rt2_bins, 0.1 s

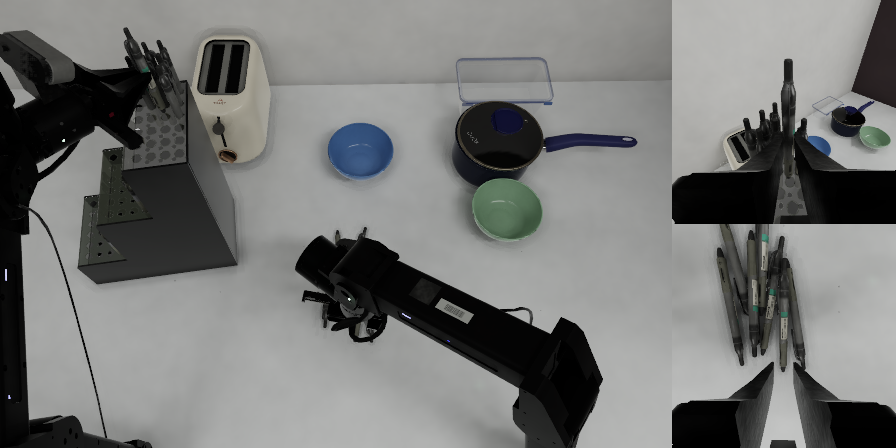R 249 -27 62, 11 -3 -99, -20 -98 1, 18. L 437 238 421, 76 -61 -24, -62 -78 1, 10. Camera 0 0 902, 44 1 -90, 0 -100 -1

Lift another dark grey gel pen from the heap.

0 128 128 128 129 127 128 203 128 128 127 128 128 127 255
